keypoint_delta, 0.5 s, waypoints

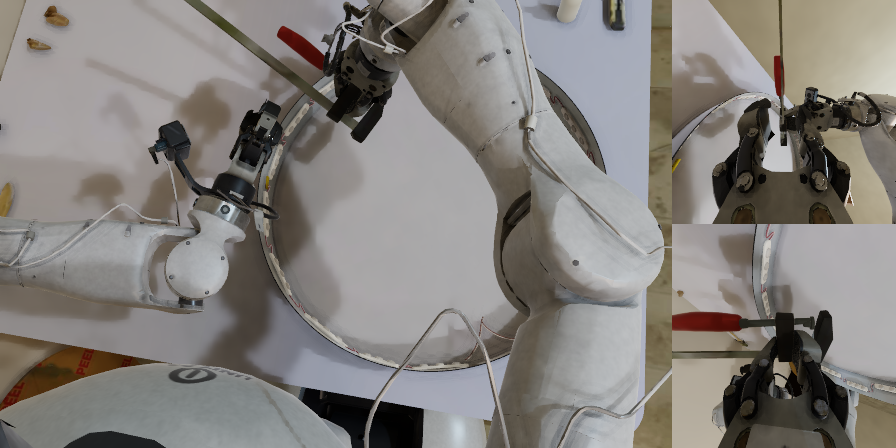R -126 698 382, -49 87 5, 73 43 -53, 20. L -234 644 336, 32 13 94, 49 -87 -5, 32. Camera 845, -20 95 25, 98 20 0

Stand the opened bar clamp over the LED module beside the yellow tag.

R500499500514509490484492511 L510505525498504500502496500
